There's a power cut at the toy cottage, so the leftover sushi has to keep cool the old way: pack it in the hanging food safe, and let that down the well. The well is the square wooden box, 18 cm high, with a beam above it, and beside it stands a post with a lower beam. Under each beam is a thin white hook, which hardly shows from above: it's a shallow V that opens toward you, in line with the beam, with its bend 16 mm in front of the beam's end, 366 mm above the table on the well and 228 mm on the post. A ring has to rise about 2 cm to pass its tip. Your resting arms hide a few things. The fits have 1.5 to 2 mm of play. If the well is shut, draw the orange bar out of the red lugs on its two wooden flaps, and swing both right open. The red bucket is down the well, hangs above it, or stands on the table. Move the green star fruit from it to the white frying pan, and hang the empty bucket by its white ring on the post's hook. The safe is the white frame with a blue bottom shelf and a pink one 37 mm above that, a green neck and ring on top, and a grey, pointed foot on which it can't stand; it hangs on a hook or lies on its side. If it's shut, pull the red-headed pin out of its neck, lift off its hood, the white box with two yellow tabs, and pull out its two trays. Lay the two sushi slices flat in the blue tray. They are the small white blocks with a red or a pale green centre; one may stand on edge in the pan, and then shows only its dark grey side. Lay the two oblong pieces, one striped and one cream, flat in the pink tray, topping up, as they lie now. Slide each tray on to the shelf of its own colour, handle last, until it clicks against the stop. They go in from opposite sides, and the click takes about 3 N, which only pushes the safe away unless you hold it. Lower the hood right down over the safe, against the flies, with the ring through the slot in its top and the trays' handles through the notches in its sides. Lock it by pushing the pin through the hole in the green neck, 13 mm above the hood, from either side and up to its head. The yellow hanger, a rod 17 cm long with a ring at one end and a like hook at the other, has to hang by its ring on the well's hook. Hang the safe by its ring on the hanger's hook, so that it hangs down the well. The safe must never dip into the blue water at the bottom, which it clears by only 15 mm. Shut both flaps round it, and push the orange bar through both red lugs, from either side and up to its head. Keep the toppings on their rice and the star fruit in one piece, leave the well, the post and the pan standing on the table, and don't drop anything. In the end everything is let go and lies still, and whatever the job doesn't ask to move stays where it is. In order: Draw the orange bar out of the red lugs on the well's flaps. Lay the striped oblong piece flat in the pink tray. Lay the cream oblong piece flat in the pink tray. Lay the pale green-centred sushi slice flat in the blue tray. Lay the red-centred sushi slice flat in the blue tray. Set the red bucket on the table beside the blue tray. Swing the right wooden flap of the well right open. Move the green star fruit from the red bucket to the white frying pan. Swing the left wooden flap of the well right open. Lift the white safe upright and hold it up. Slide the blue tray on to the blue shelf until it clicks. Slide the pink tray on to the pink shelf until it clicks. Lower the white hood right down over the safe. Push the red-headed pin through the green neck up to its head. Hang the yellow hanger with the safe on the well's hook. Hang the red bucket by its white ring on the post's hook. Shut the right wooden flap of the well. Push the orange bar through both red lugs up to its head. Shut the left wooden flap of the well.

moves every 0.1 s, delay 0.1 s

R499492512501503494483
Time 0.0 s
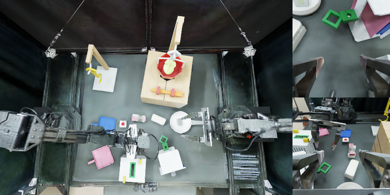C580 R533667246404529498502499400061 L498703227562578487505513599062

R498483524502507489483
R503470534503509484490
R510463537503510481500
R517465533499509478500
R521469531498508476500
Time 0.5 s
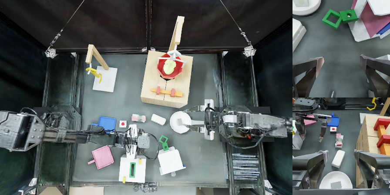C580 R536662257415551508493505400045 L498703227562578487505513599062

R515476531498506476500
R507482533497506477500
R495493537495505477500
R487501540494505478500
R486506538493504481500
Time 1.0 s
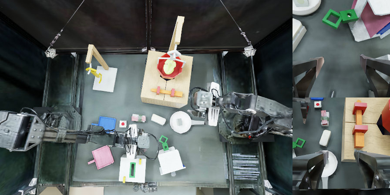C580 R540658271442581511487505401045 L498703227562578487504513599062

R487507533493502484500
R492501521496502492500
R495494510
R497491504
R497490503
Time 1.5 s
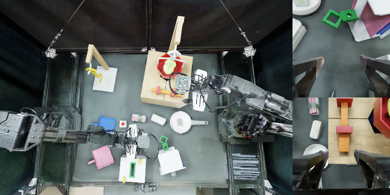C580 R536663280459591506485500401045 L498703227562578487504513599062

R498490502
R498489502
R498489502
R498489502
R497490503
R497489502501500503500
R499492502
R499492502
R499493502
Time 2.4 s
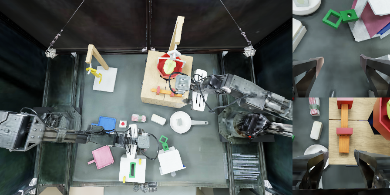C580 R536662280459591506486500401045 L498703227562578487504513599062

R499493502
R499493502
R499493502
R499493501
R499493502
R499493502
R499493501
R499493502
R500493502
R500494502
R499493501
R496502501
R492509501501502502500
R493509500
R495510499
R495512498
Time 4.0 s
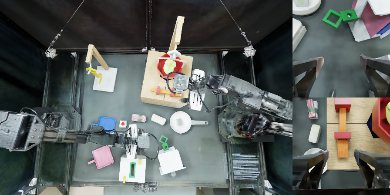C580 R534664281457590508484501401045 L498703227562578487504513599062

R496512499
R496510499
R497508498
R497508498
R497508497
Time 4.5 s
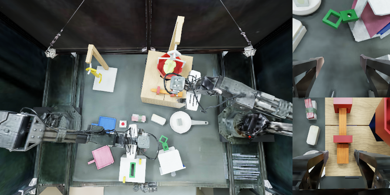C580 R531669282457590508484501401045 L498703227562578487504513599062

R499505498
R500502498
R501502500
R500502501499500499500
R501502501
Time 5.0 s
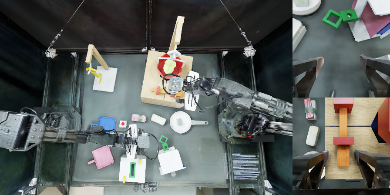C580 R531670282457590508484501401045 L498703227562578487504513599062

hold
R501497501
R500496501
R500496502
R500497502
R500496501
R500496501
R500496502
R500496501
R500496501
R500496501
R500496501
R501493503501501502500
R501490504502501503500
R501492502
R500496501501500501500
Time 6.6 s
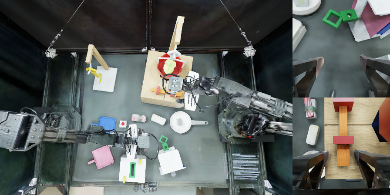C580 R531671282458590507484500401045 L498703227562578487504513599062

hold
hold
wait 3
R500499500500501500460
R499499500500501500460
R499498500500500500471
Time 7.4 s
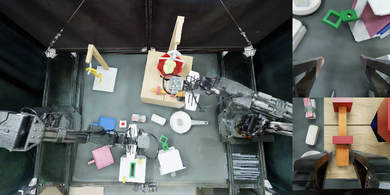C580 R531670282458590508484501401030 L498703227562578487504513599062

R499499499499500500480
R499499500500500501480
R498499499500500501480
R498499499
R499500498
hold
R499500498
R499500498
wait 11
R508501497 L500501500501501502500
R515502495499500499490 L501503500501501503500
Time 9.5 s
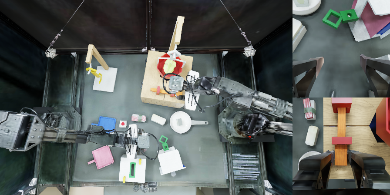C580 R531670282457590508483501401021 L497703227561578487504513599062

R522502494 L502503501502501504500
R526502494 L503500501502502504500
R531502493 L503500502502502505500
R535503492 L503500502502501505500
R537502492 L502499501502501506500
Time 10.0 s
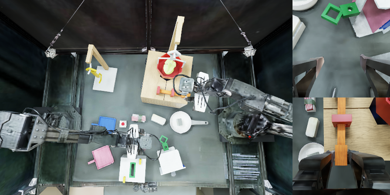C580 R541670280457590508483501402021 L497705227555583488506511599062

R537503492 L502498501502502506500
R537503493 L501498501502502506500
R536502493 L502498502502502505500
R534491493 L502498502502502505500
R532479494499499499490 L502498502502502505500
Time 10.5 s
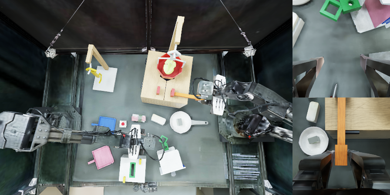C580 R557668277456590508484501401021 L496705227546588489507509599062

R519475488499491499490 L502497502502502505500
R505474482499484499490 L501497502502501505500
R492477475499477498490 L501496502502501505500
R486482471499473497490 L500496502502502505500
R485487469499471498490 L500496503502501505500
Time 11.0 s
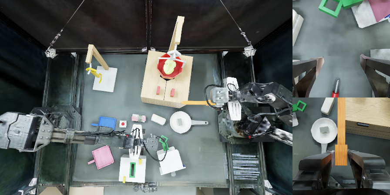C580 R562659269457590499504501400021 L495705228538592490509507599062

R486491468499470498490 L501496503502501506500
R490501467499470498490 L501495504502502506500
R491510465499470498490 L500495504503502506500
R494525465499469498490 L500495504502501505500
R497537465499469497490 L500495503502502505500
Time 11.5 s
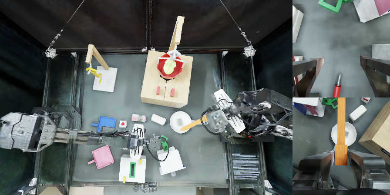C580 R559657256461591483545502411021 L494705229529595492510505599062

R501546467498471497490 L500494504502501505500
R503549468498472497490 L500493504502501505500
R505547472499475497490 L500493504502501505500
R506545474499477497490 L500494504502501504500
R508543475499478497490 L500495504502501504500
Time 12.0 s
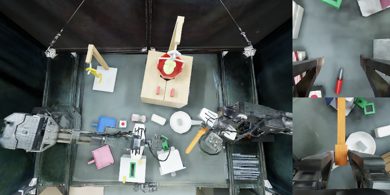C580 R559675240474591467582503442021 L492704230520598494512504599062

R509542477499479497490 L500494504502501504500
R510542477499479497490 L499494505502501504500
R511542478500479496490 L499493504502501504500
R514544477500476496490 L499492505502501504500
R516547476500474496490 L499493504502501505500
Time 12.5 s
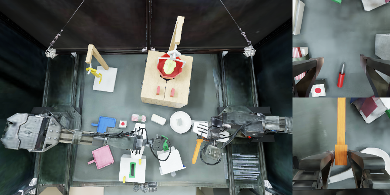C580 R562691232485591462595502469021 L491703231513599496513502599062

R516549480499478497490 L499492505502501505500
R515548484499483497490 L499492506502501505500
R511541492500491497490 L498491505502502505500
R509534496500496496490 L498492505502502505500
R508527499500499497490 L499492504502501504500
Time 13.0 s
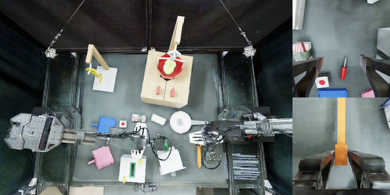C580 R566711224498592460600502500021 L489701233503600499514501599062

R509523500499500497490 L499492504502500504500
R508515499499499497490 L500493504
R508508499500500496490 L502495503
R504503500500500497490 L502496502
R501501501500499499490 L502498500
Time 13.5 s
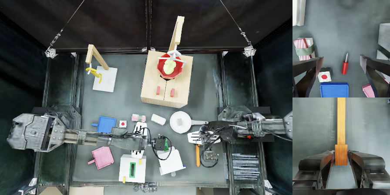C580 R566717224498592460600502500021 L488699233499600500515500599062

L501497500
L502496500
L501497500
R502501501 L502497501
L502497501
L502497500
L501497500
L502497500
L502497501
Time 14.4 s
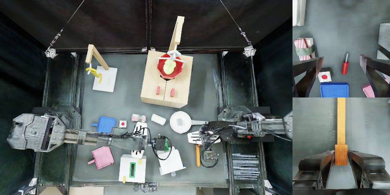C580 R566717224499592460600501501021 L488699234499600501515500599062

L501498500
L501498500
L501498500
L501498500
L501498500
L501498500
hold
L501498500
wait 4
L500504513500501499488
L498507525500501499488
L498512536500500500493
L497515540
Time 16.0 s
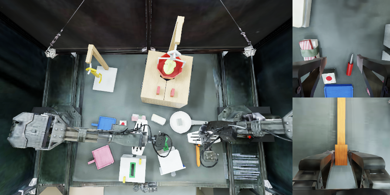C580 R566717224500592460600501501021 L489700238500600501516499599051

L496512527
L495513526
L495515528
L496514522
L496518521
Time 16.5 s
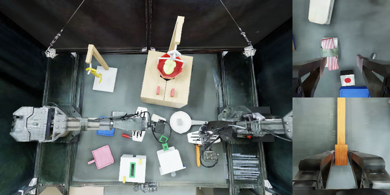C580 R566717224500592460600501501021 L489703250501600501516499599051

L495522515
L495520510
L495519506
L495520503
L494519501
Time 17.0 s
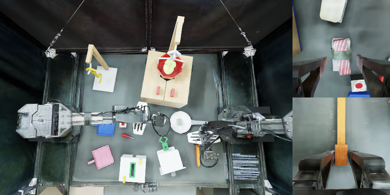C580 R566717224500592460600501501021 L489709257501600501515499599051

L494518501
L493516501
L494515501
L494515500
L494514499
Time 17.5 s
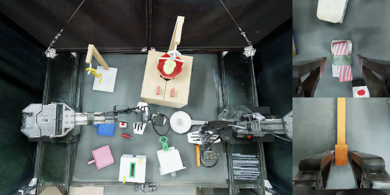C580 R566717224500592460600501501021 L489714258501600501515499599051

L494510500
L493508500
L495506500
L497504499
L497505499
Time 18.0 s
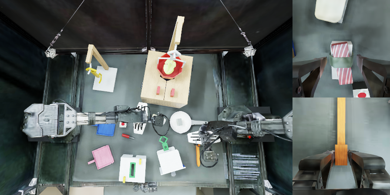C580 R566717224500592460600501501021 L489716258501600501515499599051

L497504500
L498504500
L499503500
L498503500
L499502500
L499503500
L499503500
L498503500
L498503500
L498504500
L498503500
L498503500
L499503500500501500495
L498503500500501501495
L499503500500501501494
L498503499500501501494
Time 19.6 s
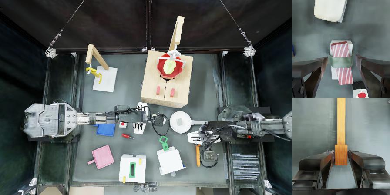C580 R566717224500592460600501501021 L489716258500600501515499599046

L499502499500501500494
L498503499500501501494
L498503499500501501494
L498503499500501501494
L498503499500501501494
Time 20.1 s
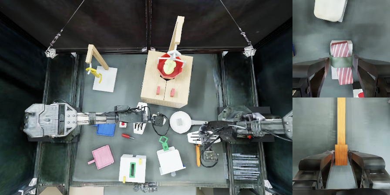C580 R566717224500592460600501501021 L489716258500600501515499599037

L498503499499501501495
L498503499500501501495
L499503499500501500507
L498503500
L498503499
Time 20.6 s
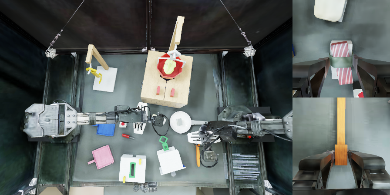C580 R566717224500592460600501501021 L489716258500600501515499599036

L498503499
L498503499
L497504499
L498503499
L497503499
L498503499
L498502499
L498503499
L498503499
L497503498
L497503499
L498503499
L497503499
L497503499
L497503499
L497503499
R500500499500500500522 L497492499
R500500499500500500522 L497481497499501501500
R500500499500500500518 L496470492499500500500
L497463487499498499500
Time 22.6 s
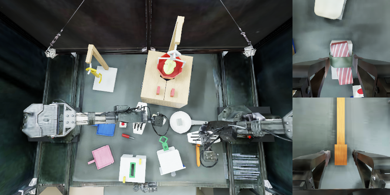C580 R566717224499592460600501501040 L488713258498600501515499599036

R499493503 L490470476499496499500
R497487506500501500500 L482478466499495500500
R496476508501504500500 L475484460500495501500
R494468508501506500500 L471487460500494501500
R495463502503509499500 L468489461500493501500
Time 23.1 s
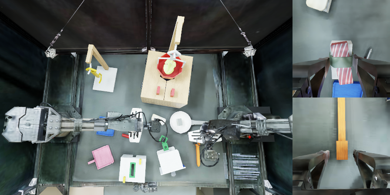C580 R567714226500592460600500499042 L484703249500600500506500600036

R497462497505511497500 L467490463500492501500
R498462491506515496500 L464494464500492501500
R498463488507517496500 L463497466500492501500
R498464488506519498500 L461501467500492501500
R498464489506519499500 L460504469500491501500
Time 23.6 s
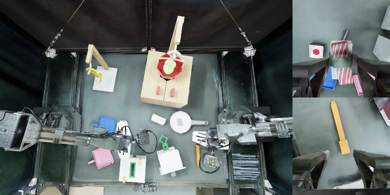C580 R567697224498595469596493472042 L470698232500600500489500599036

R498465490505520501500 L459510472500492501500
R498465490505520502500 L459514473501492502500
R499466492504520503500 L458518477501492502500
R499465493503520504500 L457520479501492502500
R499465494502521506500 L458522483501492501500
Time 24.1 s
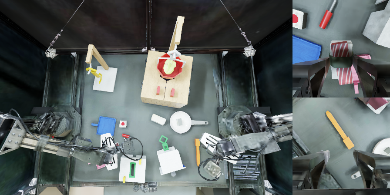C580 R569685221492597478582494443042 L456700221500600500475500597036

R500464494501522506500 L457523485501492502500
R501466496500521506500 L465519489501494501500
R502469497499520506500 L471516493501495501500
R500479498499512505500 L481511498
R497487497499504504500 L488508501
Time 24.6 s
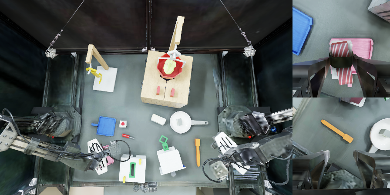C580 R571672221480597486555500417042 L442707214501600500461501592036

R496493497 L492506502
R496494497 L493506502
R495494496 L493506502
R495494496 L493507502
R496494496 L492506502
R496494496 L492507502
R496494496 L493506502
R496494496 L493506502
R496494496 L493506502
R496494496 L493506502
R496494496 L493506502
R495494496 L493506502
R496494496 L493506502
R496494496 L490514503502502503500
R495494496 L487520504503503503500
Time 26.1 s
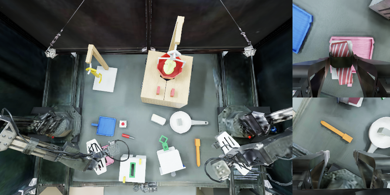C580 R571671221478597487553500415042 L441707213501600500460501592036

R495495496 L485523504504503504500
R496494496 L487521504503503504500
R496494496 L489520505503502504500
R495494496 L491516504502501503500
R495494496 L491512504502501503500
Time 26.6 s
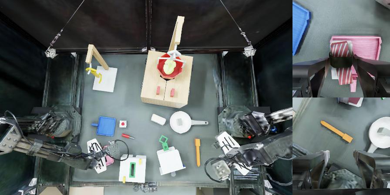C580 R571671221478597487553500415042 L439713214500600501461499592036

R496495496 L492508504502502503500
R495494496 L495504502501501502500
R495494496 L500499501500500501500
R495494496
R496494496
R496494496 L498502501
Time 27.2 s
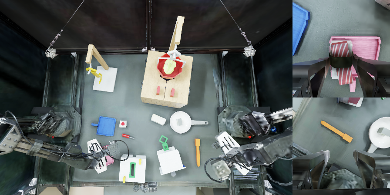C580 R571671221478597487553500415042 L440713213500600501461500592036

R496494496 L497503501
R496494496 L498503501
R496495496 L498502501
R495495496 L498502501
R495494496 L498502501
R496494496 L498502501
R495493496 L498502501
R496494496 L498502501
R495494496 L498503501
R496495496 L498503501
R495495496 L496505502
R496494496 L496506503
R496494496 L496505503
R495494496 L497503502
R496495496 L497502502
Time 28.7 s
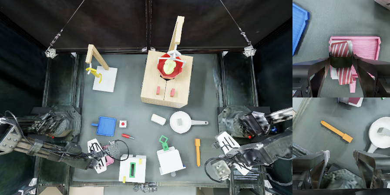C580 R571671221478597487553500415042 L439713213501600500462500592036

R496494496 L497503502
R495493496 L498502501
R495494496 L498502501
R496494496 L497503502
R495494496 L498503501
R496495496 L498502501
R496495496 L498502501
R495493496 L499502500
R496494496 L498502501
R496494496 L498502501
R496494496 L498503501
R496494496 L498502501
R495495496 L496507501
R496496497 L496511502501500502500
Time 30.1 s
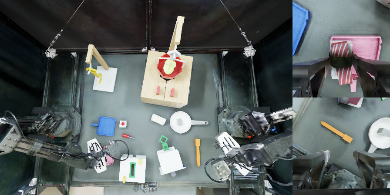C580 R571671221478597487553501415042 L439713214500600501462499592036

R497497498 L494513503
R498498499 L492513503502500503500
R498497498 L493510504502500502500
R498498498 L494507503
R498498498 L495506503
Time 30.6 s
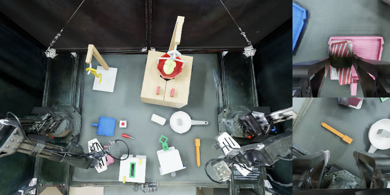C580 R570670220477596486553501415042 L439715214500600501462499592036

R498498499 L497503502501500501500
R498498499 L501499501500500500500
R498498499
R498498499
R498498499
R498498499
R498498499
R498498499
R498498499
R498498499
R498498499
R498498499
R498499498
R499499499
hold
hold
L500501499500500500514
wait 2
R498499499 L499500499500500500494
L500500499500500499494
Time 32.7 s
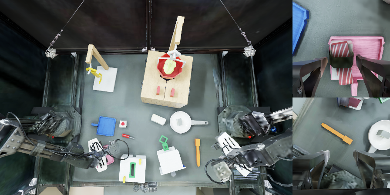C580 R570670220476596486554501416042 L439715214499600501462499592048

L499500499500500500494
hold
hold
hold
hold
